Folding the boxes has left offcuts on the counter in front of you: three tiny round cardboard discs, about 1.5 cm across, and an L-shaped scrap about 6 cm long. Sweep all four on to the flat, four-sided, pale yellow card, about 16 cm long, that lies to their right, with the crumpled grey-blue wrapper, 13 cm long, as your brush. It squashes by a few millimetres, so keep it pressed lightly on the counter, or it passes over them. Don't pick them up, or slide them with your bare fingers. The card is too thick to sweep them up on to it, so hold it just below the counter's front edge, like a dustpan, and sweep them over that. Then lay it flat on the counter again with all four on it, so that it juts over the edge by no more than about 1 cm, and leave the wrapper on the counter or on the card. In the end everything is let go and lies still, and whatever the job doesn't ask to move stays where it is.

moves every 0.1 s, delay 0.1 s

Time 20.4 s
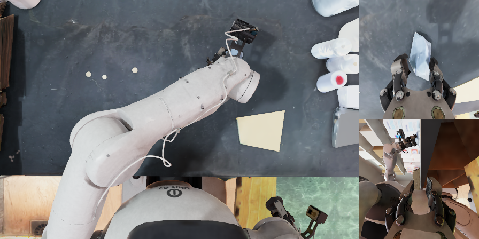C591 R580714183457500590500600500031e560657103 L543708293519591536589500454052e468619236

L526500464500530500490
L526501465500530500490e499501501
L527502464500530501490e501505502
L528502462498530500490
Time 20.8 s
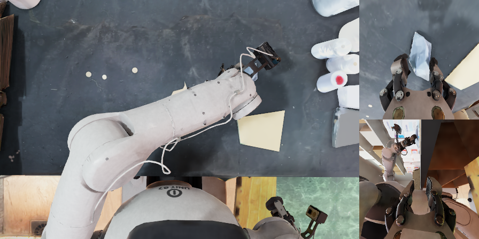C591 R580714183457500590500600500031e560657103 L554708279532591526560501420052e468617235

L525502465499527500490
L523501470500525500490
L516501480500517500490e504511502
L511500488500510500490e500512505
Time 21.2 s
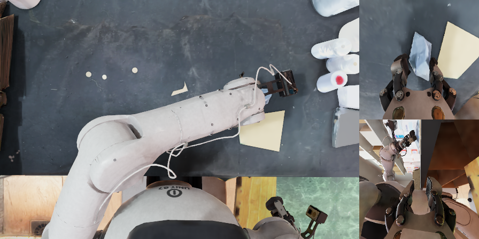C591 R580714183457500590500600500031e560657103 L563709266539591511526501403052e471619234

L506500494498504499490
L502499499
hold
hold
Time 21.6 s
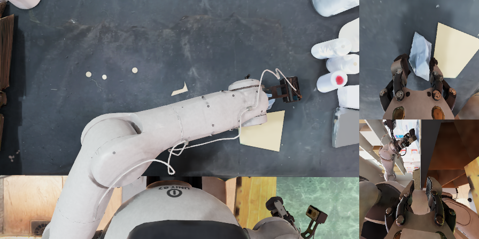C591 R580714183457500590500600500031e560657103 L565710263540591508520500402052e471622235

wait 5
L501505499
L501510498
L502514495501501500490
L502515493e499514505
L503511482e497511505
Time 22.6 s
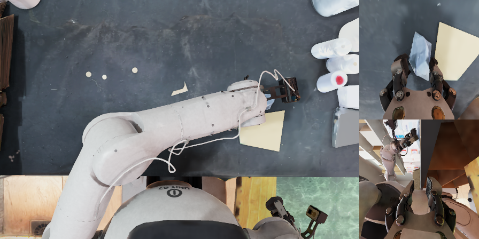C591 R580714183457500590500600500031e560657103 L566713263540591509520501402052e471623236

L505506470498502500490
L507504458498505500490
L507505453498505501490
L506505452498505501490
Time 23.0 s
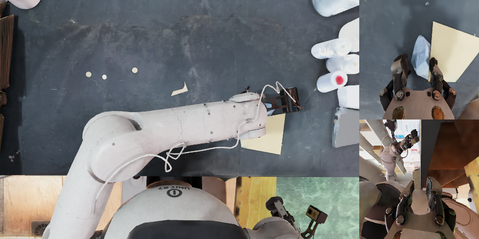C591 R580714183457500590500600500031e560657103 L567713255541591509519502402052e470624236

L506505452498506501490
L505505456498506501490
L504505459499505501490
L502505463499504501490
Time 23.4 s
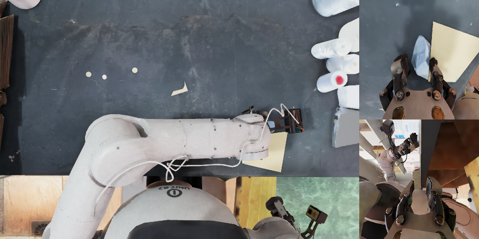C591 R580714183457500590500600500031e560657103 L569713242542591507515501401052e472622235

L501505465498505502490e504504499
L501505469498504502490e503505500
L501505471498503501490
L500505473499504501490
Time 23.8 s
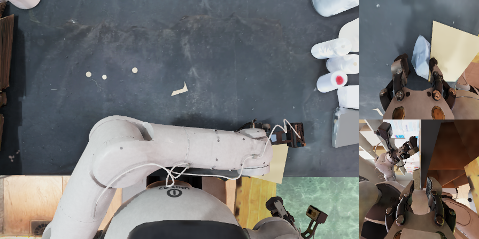C591 R580714183457500590500600500031e560657103 L570713233541591506512501401052e473622235

L500505474499504501490
L499505480498503501490
L498505485498502501490
L498505489
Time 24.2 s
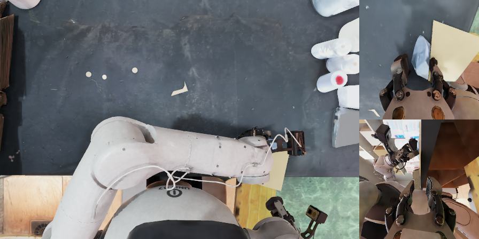C591 R580714183457500590500600500031e560657103 L571713228542591505510501401052e473622234

L498505490
L498505490
L498504491
L498504492
L498504492
L498504492
L498504492
L498504492
L498504492
L498504492
L498504492
L498504492
R499500505 L499502497
R498500509 L499499502
R495498518501499500500 L498492508
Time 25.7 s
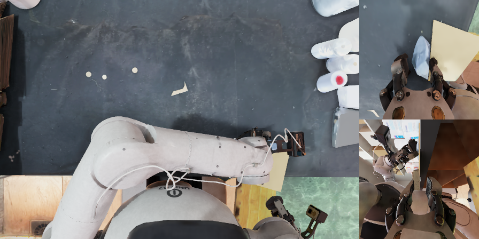C591 R580715184457501590500600499031e560657103 L571713228542591504509500400052e473622234

R493498524501498500500e513500501 L496485513
R491498525e513500501 L486486521501495500490
R489498520 L477491526501491500490
R491498515 L463497532501487500490
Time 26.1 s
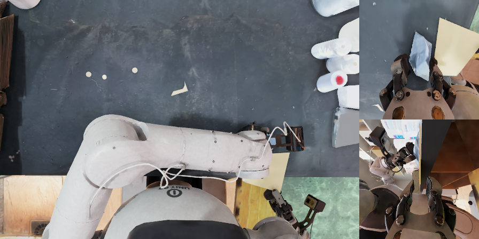C591 R578715193456501590501600500031e563658103 L567710232540591504512499401052e469620236

R493498512 L453498538501483500490
R496499506500500501469 L447499541501482500490e459482506
R498499502500500501469 L446499541501482500490e460481502
R499500501500500500481 L444499544502482501490
